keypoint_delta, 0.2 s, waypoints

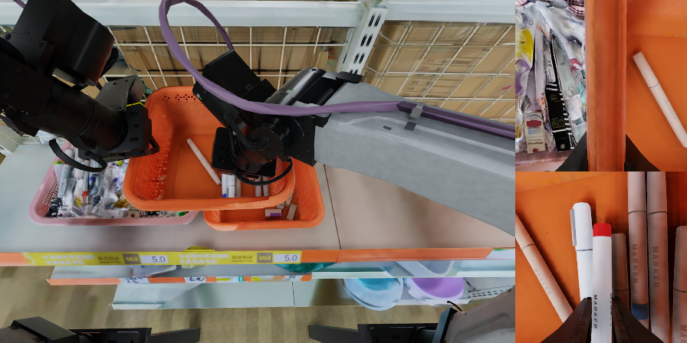R -41 372 251, -32 87 36, 94 33 3, 13. L -187 332 254, 19 91 37, 97 -22 5, 13. Camera 553, 1 85 53, 100 -1 0

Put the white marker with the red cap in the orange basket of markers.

R490499507503493512478486512 L500500500487503499513497500
